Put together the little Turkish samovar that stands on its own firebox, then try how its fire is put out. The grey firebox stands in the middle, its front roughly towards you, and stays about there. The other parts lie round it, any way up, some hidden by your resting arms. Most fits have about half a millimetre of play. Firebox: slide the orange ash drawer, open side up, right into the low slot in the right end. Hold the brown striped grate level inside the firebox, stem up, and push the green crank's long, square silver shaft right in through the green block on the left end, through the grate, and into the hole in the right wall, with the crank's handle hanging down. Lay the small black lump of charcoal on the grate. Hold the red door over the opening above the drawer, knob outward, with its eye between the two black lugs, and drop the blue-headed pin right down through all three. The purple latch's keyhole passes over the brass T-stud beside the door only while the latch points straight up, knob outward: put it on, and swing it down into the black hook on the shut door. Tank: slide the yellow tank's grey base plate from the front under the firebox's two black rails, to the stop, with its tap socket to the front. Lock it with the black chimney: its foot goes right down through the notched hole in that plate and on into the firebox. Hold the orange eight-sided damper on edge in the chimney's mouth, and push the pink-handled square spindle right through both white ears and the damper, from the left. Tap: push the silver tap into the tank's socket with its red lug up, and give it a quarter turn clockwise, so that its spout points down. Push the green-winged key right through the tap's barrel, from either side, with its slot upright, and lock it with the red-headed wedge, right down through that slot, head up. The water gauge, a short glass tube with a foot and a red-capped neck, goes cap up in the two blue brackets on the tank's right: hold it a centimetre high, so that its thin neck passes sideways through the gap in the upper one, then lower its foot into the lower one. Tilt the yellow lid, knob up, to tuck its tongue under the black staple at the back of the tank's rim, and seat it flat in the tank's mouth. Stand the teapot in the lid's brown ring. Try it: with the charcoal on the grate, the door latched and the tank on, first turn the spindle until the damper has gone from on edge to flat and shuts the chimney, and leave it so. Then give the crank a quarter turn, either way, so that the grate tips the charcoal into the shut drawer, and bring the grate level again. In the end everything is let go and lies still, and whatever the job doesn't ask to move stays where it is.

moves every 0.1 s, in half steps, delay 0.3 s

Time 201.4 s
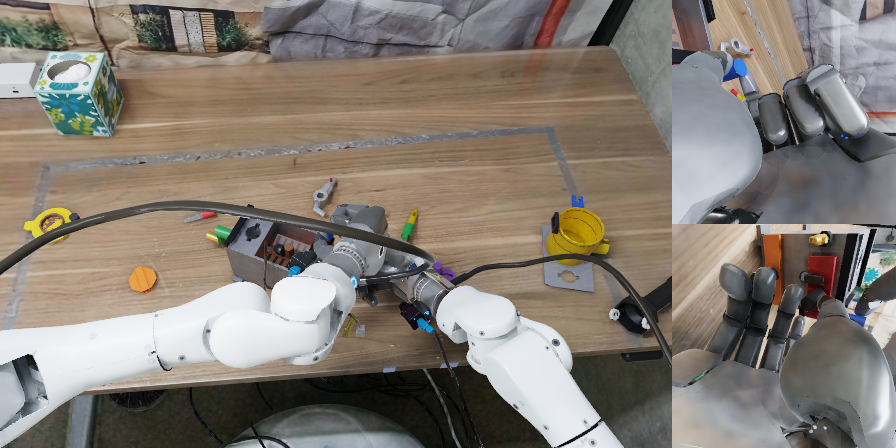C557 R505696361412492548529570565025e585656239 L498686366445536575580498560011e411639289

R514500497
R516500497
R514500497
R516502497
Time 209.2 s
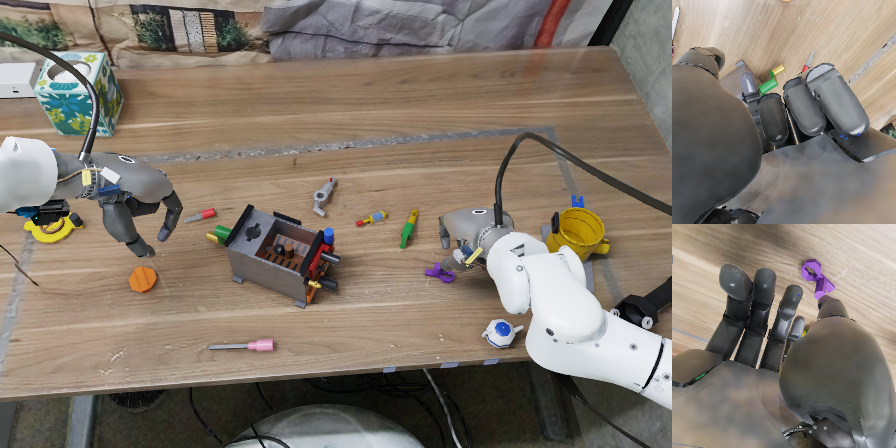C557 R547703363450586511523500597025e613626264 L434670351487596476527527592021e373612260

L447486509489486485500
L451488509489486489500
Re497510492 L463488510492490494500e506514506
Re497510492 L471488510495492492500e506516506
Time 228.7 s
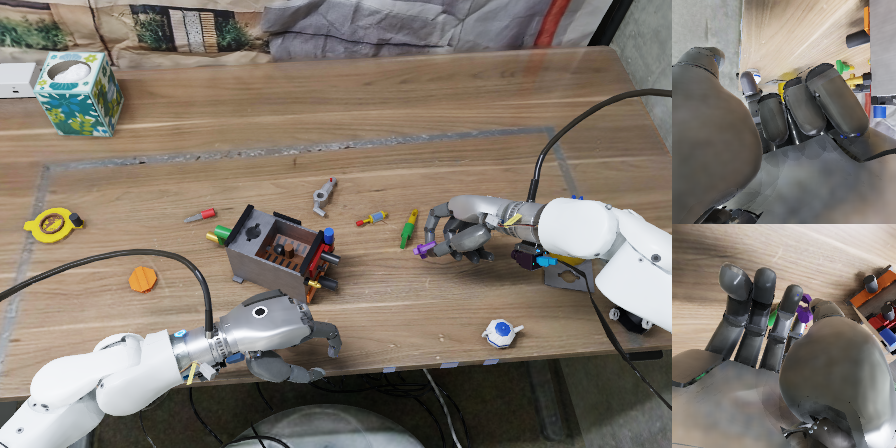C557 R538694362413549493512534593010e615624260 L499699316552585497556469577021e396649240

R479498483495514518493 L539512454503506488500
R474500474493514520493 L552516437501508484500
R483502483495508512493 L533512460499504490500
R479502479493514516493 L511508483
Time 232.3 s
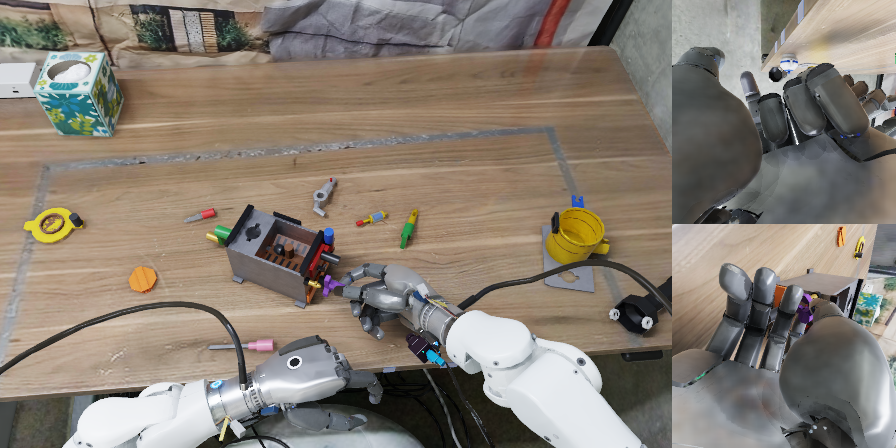C557 R503693345410501543531572563010e594650234 L512702301563577496556459572021e403654236

R498494502
R498496502
R498496500
hold
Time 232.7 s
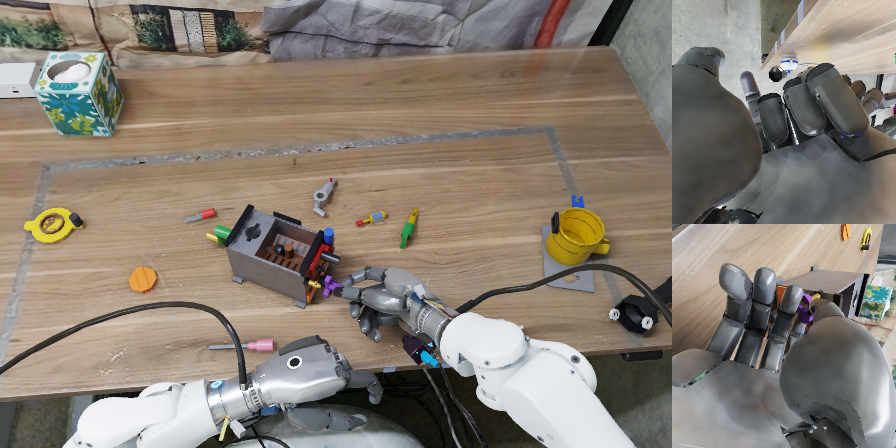C557 R503693344411503546533573560010e592651233 L512702301563577496556459572021e403654236

hold
hold
hold
R498500500
R496500502500502502493
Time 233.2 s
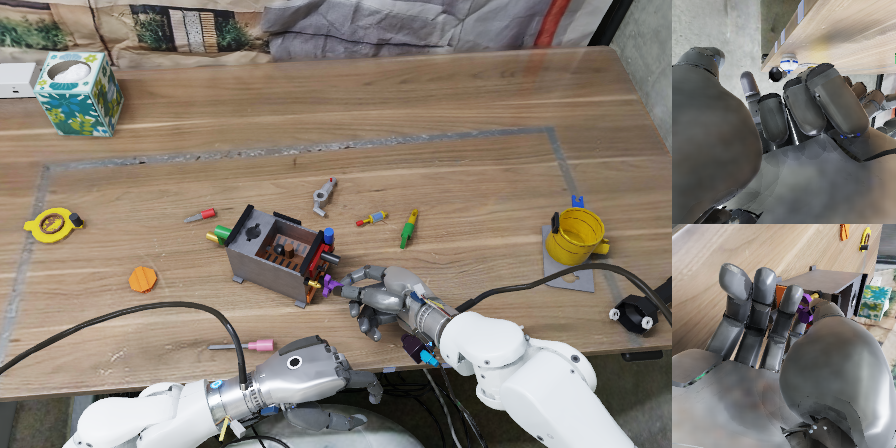C557 R502692344411503546533573560010e592651233 L512702301563577496556459572021e403654236

R492500503
R490502503
R492502503
R492502505
R492502505
R492504505
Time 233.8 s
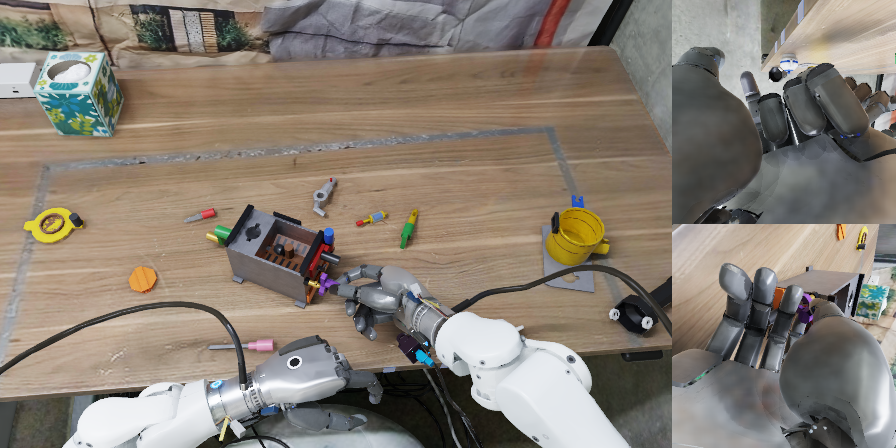C557 R501692345412501547533573560010e590652233 L512702301563577496556459572021e403654236

R492504505
R490500505
R492500503
R496500504
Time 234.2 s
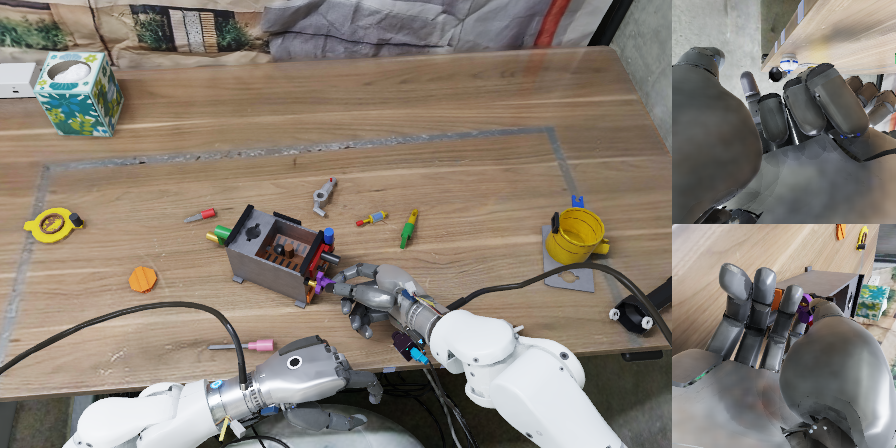C557 R499692346412502547533573559010e589653235 L512702301563577496556459572021e403654236

hold
hold
hold
R496500504502498500493
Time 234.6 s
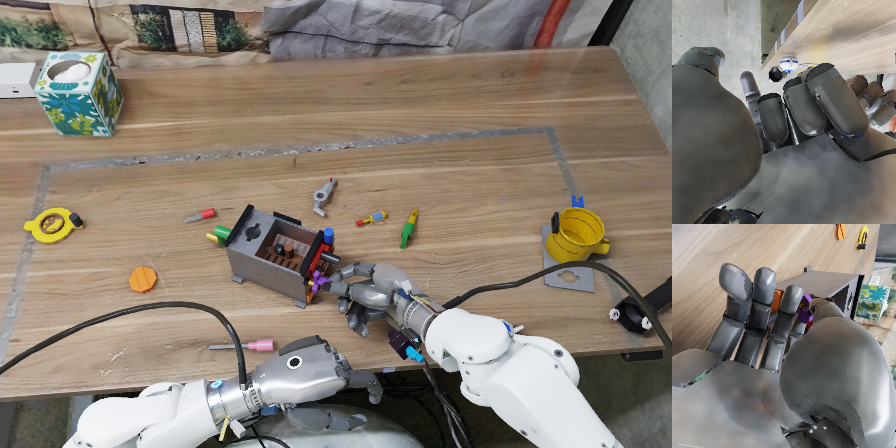C557 R498692346412502547533573559010e589653236 L512702301563577496556459572021e403654236

R492500505
R492498505504498498493
R492498505506498498493
R496498504
R498500504
R500500502
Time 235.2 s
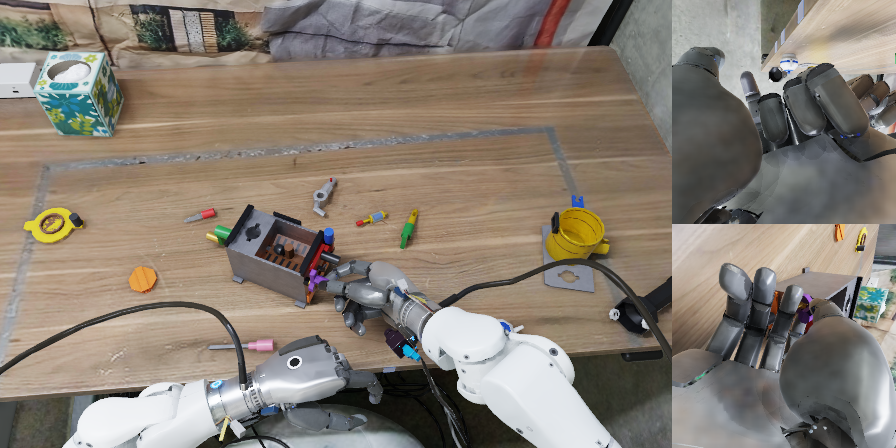C557 R497692347411501545532572561010e588654236 L512702301563577496556459572021e403654236

R502498502
hold
hold
R504500504488498503493
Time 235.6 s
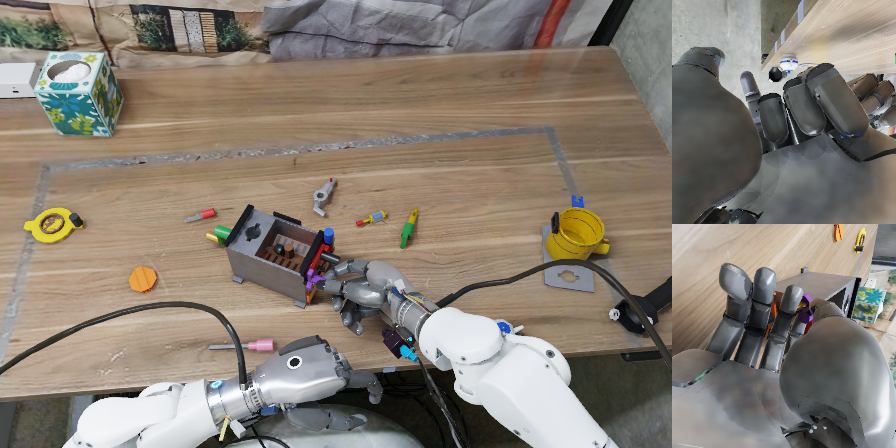C557 R496692347411501545532572562010e588654238 L512702301563577496556459572021e403654236

R504500506475496508493
R503498508471496512493
R505500508471496512493
R503500508469498512493
R503502508469500514493
R503502508469500514493
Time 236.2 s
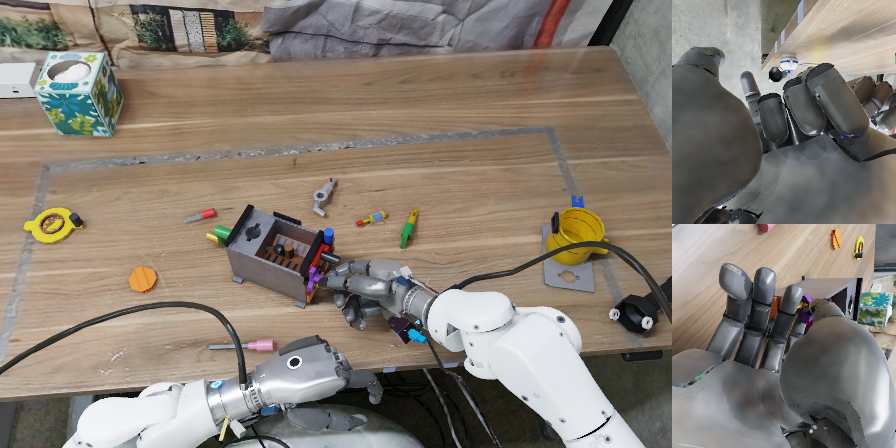C557 R497692348409503542525584549010e586655244 L512702301563577496556459572021e403654236

R503502508469500514493e499496552
R505504508469500514493e505490554
R505504508469500512493
R505504508469500512493
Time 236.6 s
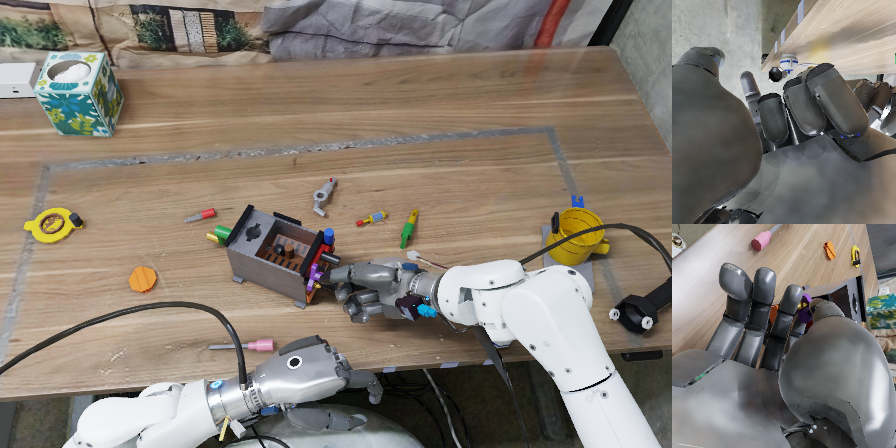C557 R497693349409503542516594529010e583656253 L512702301563577496556459572021e403654236

R505504508469500512493e503486552
R504506506469500514493e513478553
R506506506469500512493
R504506506469500512493
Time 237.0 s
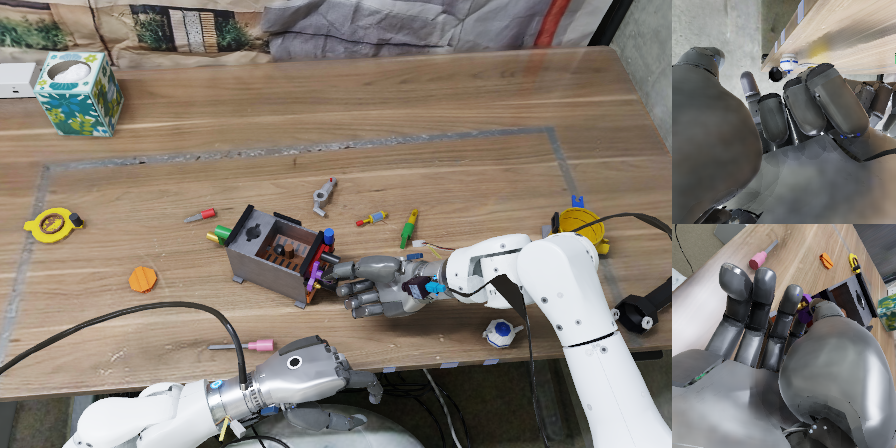C557 R498693350409503541507599508010e582654263 L512702301563577496556459572021e403654236

R504508506469498512493
R502508506473498510514e517466553
R504508506475498508508
R504512506486500505505
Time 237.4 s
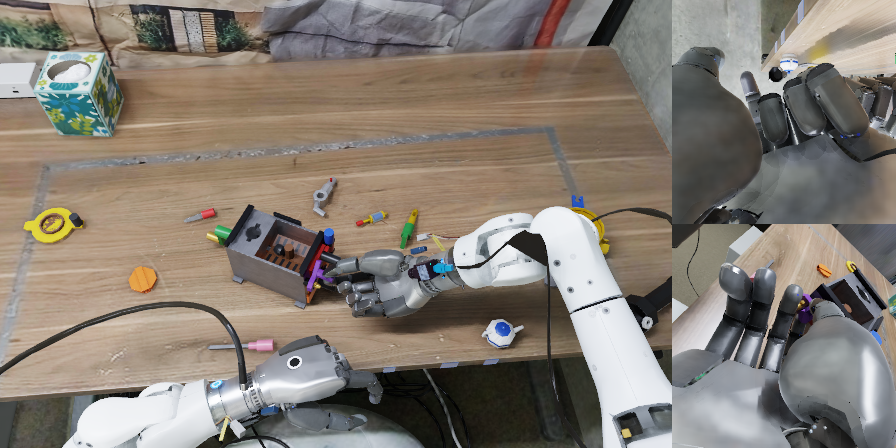C557 R498694351409502540497599486010e584650273 L512702301563577496556459572021e403654236

R504516504
R500516500e521480509
R500514500e527476512
R506522494
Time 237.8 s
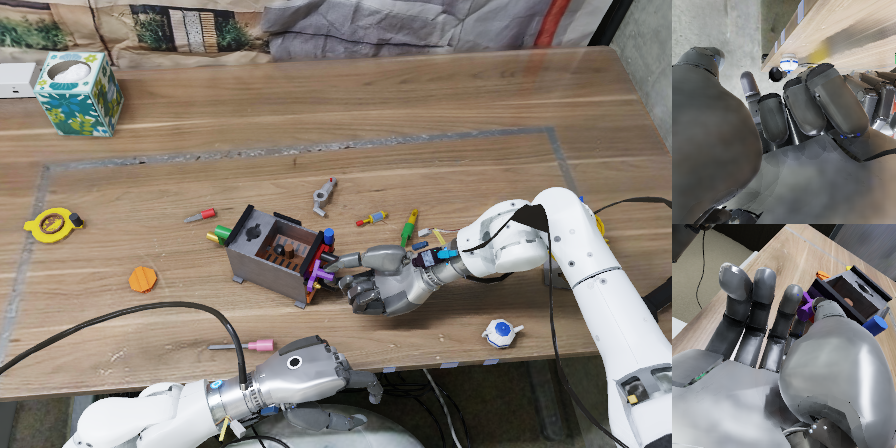C557 R498696352408503540492597476014e587646279 L512702301563577496556459572021e403654236

R504520492
R500510494
R502506498e512490505
Re512490505
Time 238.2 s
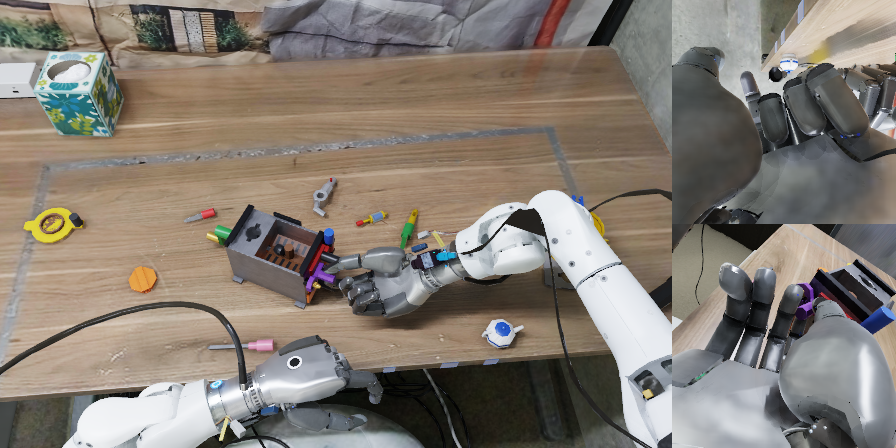C557 R498698352408503540492597476014e590643281 L512702301563577496556459572021e403654236

R504506496
R500504494
R500502496
R500502496
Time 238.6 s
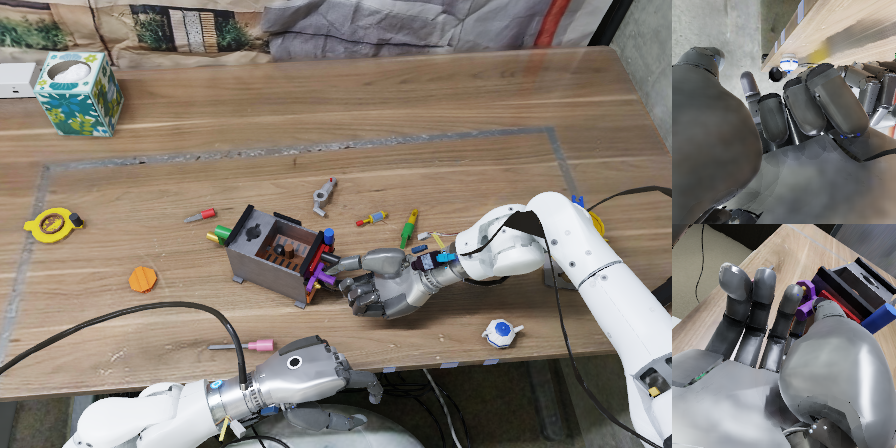C557 R498699352408503540492597476014e591642281 L512702301563577496556459572021e403654236

R498502496
R498502496
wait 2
R500500500500500500516
R500500500500500500516
R500500500500500500508
hold
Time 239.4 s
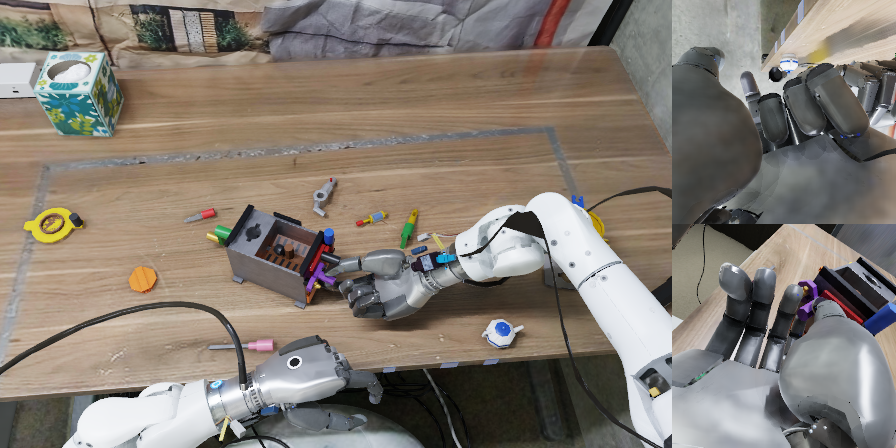C557 R498699352408503540492597476021e591642281 L512702301563577496556459572021e403654236

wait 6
R522500497
R547502493
R559506490504496496540
R555506489508492495540e546458501
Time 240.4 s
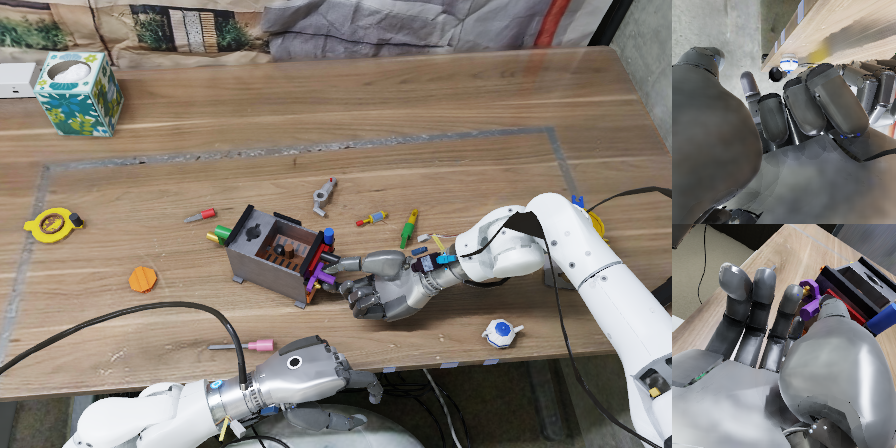C557 R499698352408502540492597476028e592641281 L512702301563577496556459572021e403654236

R541502493516484493540e541450515
R536506494523476485524
R532500496525472486512
R532492502525472488500
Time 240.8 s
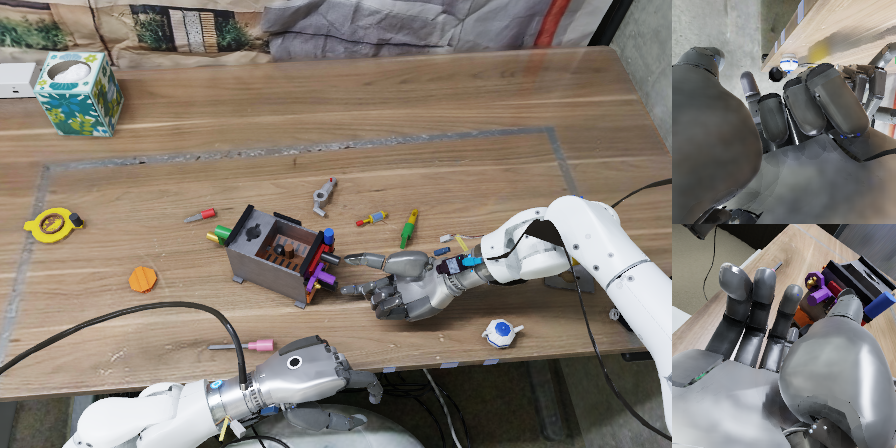C557 R509699351406502535495598482078e598636281 L512702301563577496556459572021e403654236

R540490505525472488500
R546490507525472488500
R550490509527474488500
R552490509527474488500
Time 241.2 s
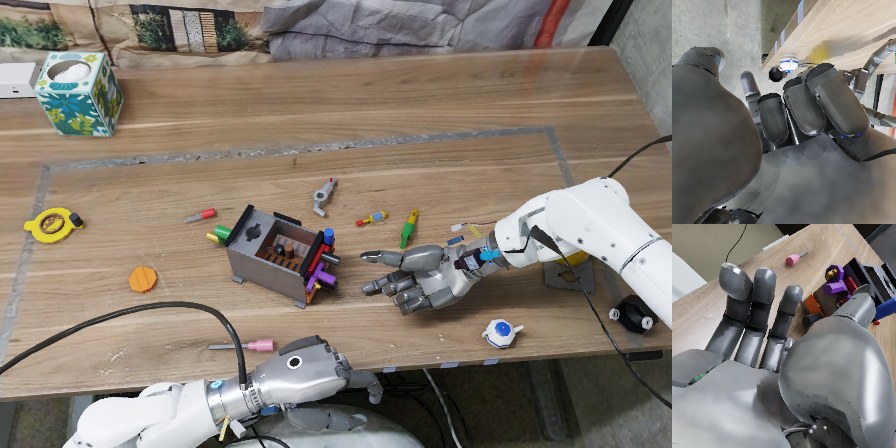C557 R515699351402505519505600498089e602629283 L512702301563577496556459572021e403654236

R556488509525474488500
R559488512525474488500
R563486516525474488500
R565486516525474488500
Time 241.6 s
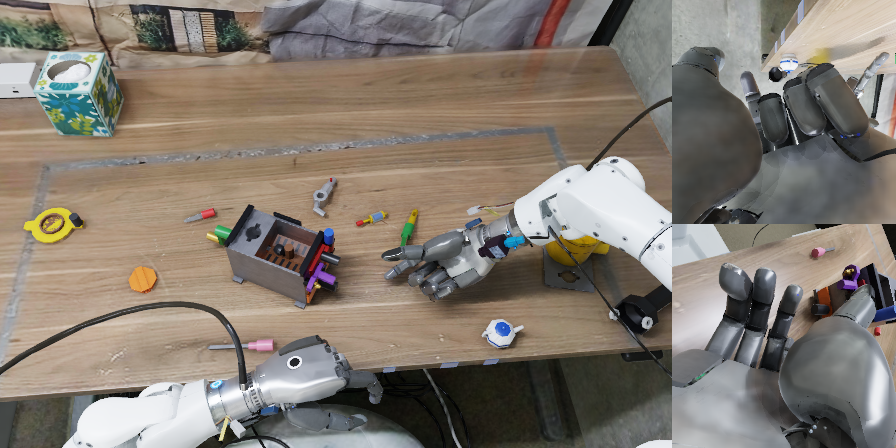C557 R526697353401512500512597521089e607621285 L512702301563577496556459572021e403654236

R567486518527476488500
R571488518527476488500
R573488519525476488500
R573488521525476488500
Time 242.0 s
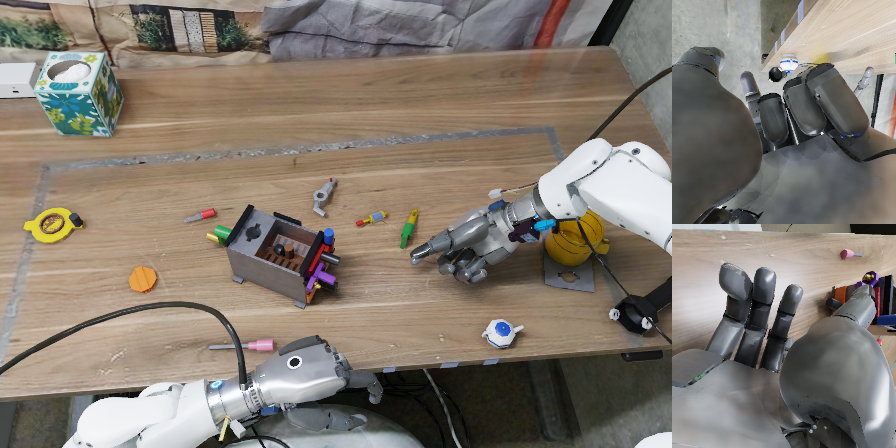C557 R537694355403521486514591539089e609616285 L512702301563577496556459572021e403654236

R575486523525476488500
R577486521525476488500
R549492515515488491500
R549492515517488491500
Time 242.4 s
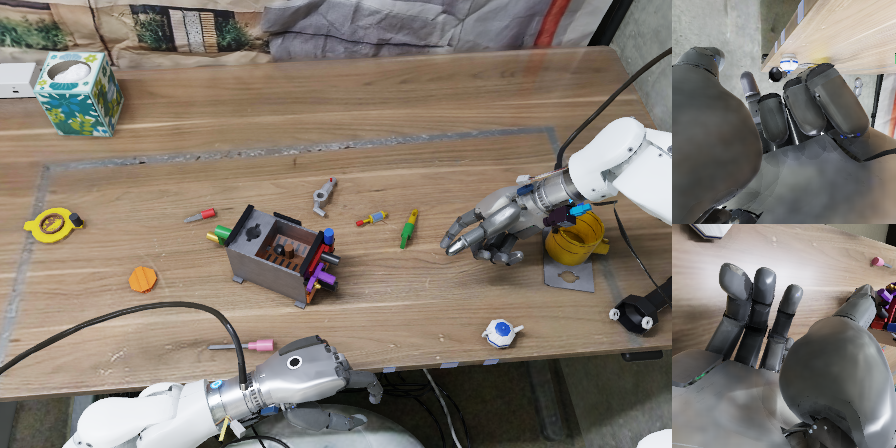C557 R552692359410534471511580559089e612612283 L512702301563577496556459572021e403654236

R559490518523478489500
R577488523525476488500
R579486525525476488500
R575488525527476488500
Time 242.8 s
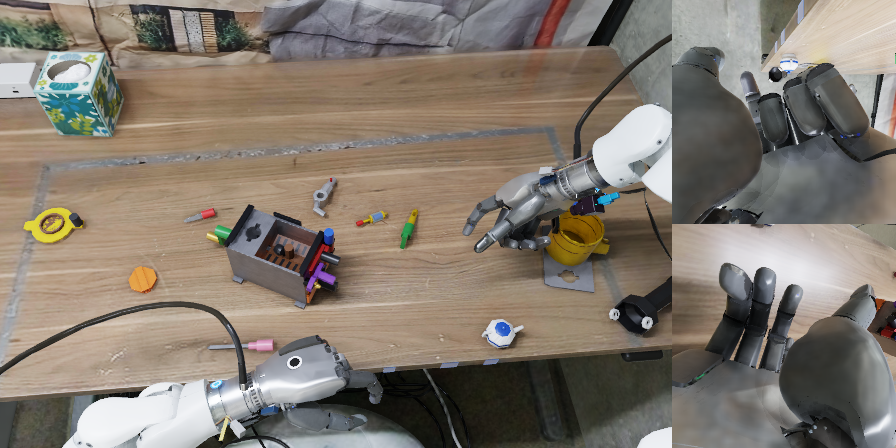C557 R563690362418544465507570572089e614609282 L512702301563577496556459572021e403654236

R573488525527478490500
R571488522527478490500
R571490524527478488500
R567490524527476488500
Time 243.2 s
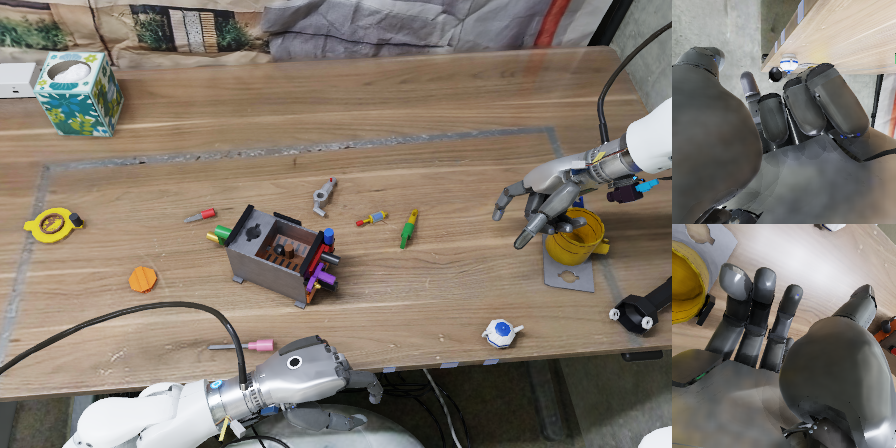C557 R576688366429558459497555583089e615607282 L512702301563577496556459572021e403654236

R563490522527476488500
R559492524527476490500
R555492521527476490500
R551496521527478490500
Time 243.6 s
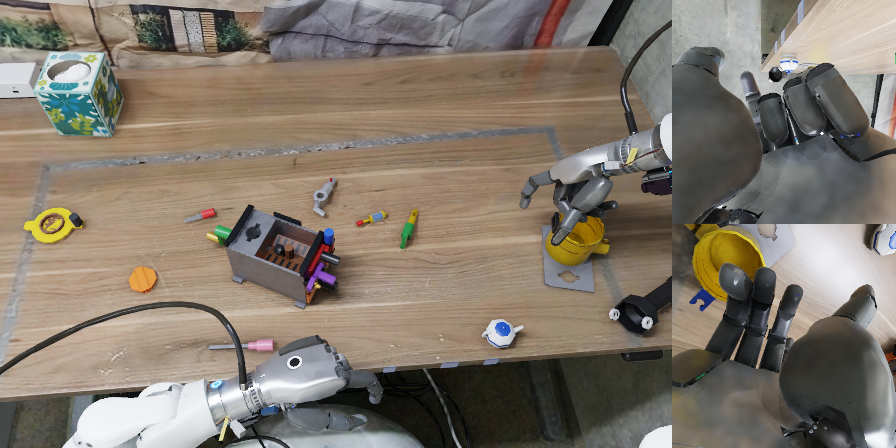C557 R589687370443571459485539591089e615606282 L512702301563577496556459572021e403654236

R543496519527476490500e494508506
R539498516525476490500e494508506
R531500518527476492500
R527504514527476492500
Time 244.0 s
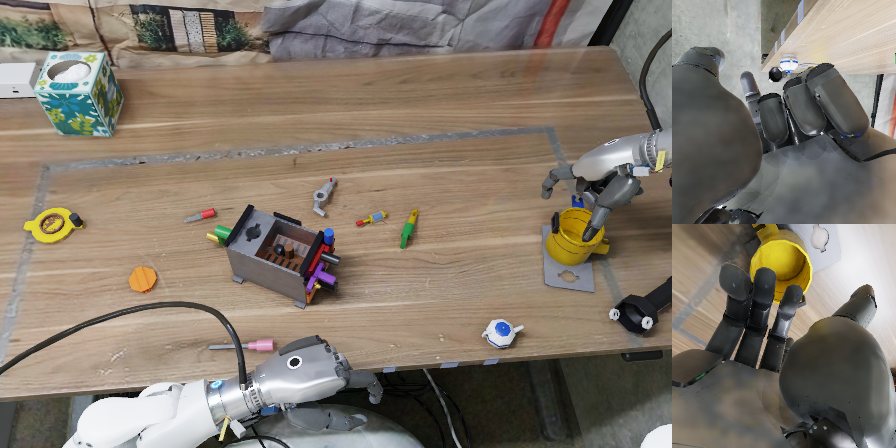C557 R600687373457583464470524592089e615605283 L512702301563577496556459572021e403654236

R523506511527476492500
R522508507525476490500
R514510505525476490500
R504514502516484495500
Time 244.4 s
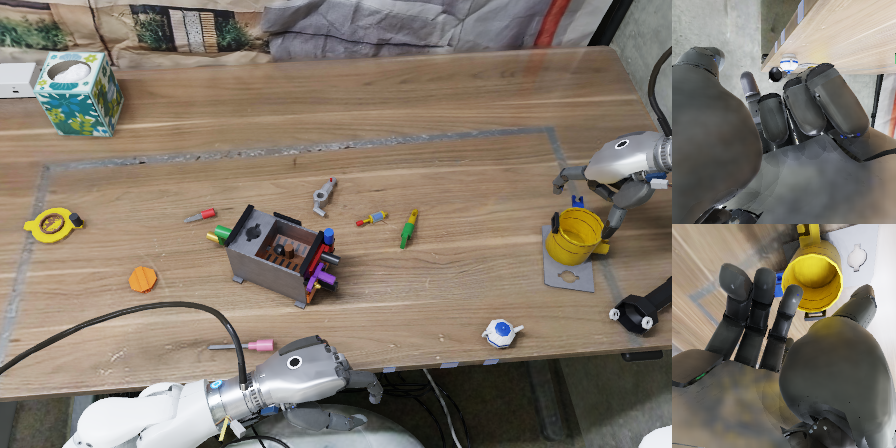C557 R606688376469591474454510589089e615606282 L512702301563577496556459572021e403654236

R504518500508492497500
R504518500
R502516502504498498500
R502518502
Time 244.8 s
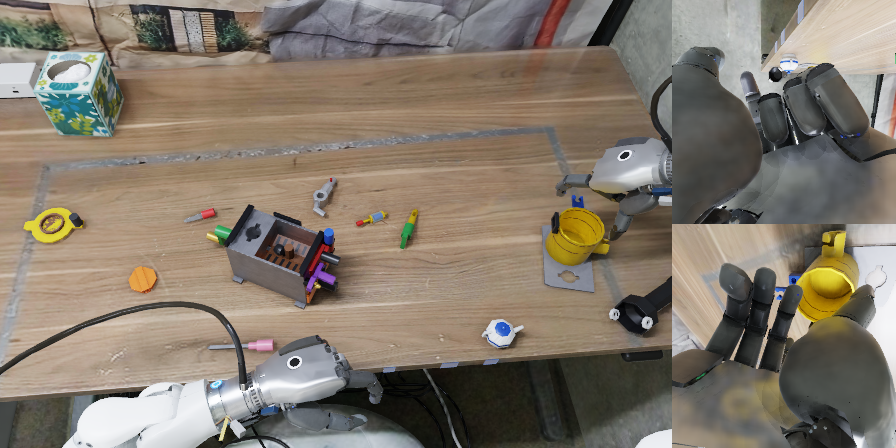C557 R608690377476595481445502583089e616605279 L512702301563577496556459572021e403654236

R502518500502496498500
R502518502504496498500
R500510504
R500504502
